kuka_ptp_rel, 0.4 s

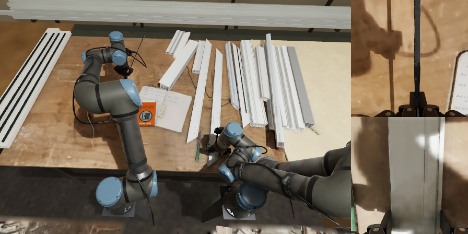R joints -44 -73 -156 -37 95 54, 254 -205 19, 1 9 -100, -14 -99 -9, 62. L joints -75 -130 -65 -76 93 23, 755 379 126, -1 2 -100, -14 -99 -2, 6. Camera -153 30 1058, 54 0 -84, 2 -100 1

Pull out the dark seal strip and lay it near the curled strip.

R: GRIP(21.0)
L: PTP_REL {A1 12.83, A2 0.03, A3 -6.90, A4 7.42, A5 -0.37, A6 12.80}
L: GRIP(0.0)
